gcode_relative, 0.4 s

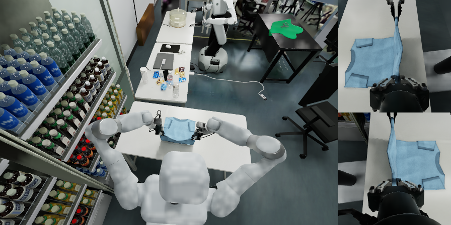R 450 -123 177, 3 40 -92, 100 -9 0, 12. L 469 98 176, 1 -40 -91, -100 8 -5, 12. Camera -90 23 1309, 57 4 -82, 7 -100 0

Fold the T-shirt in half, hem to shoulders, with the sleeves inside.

T1 G91 G1 X58.7 Y-4.5 Z15.0 A-0.2 B-0.4 C0.2 S0.0
T2 G91 G1 X58.1 Y-5.0 Z14.9 A-0.1 B-1.8 C0.1 S0.0
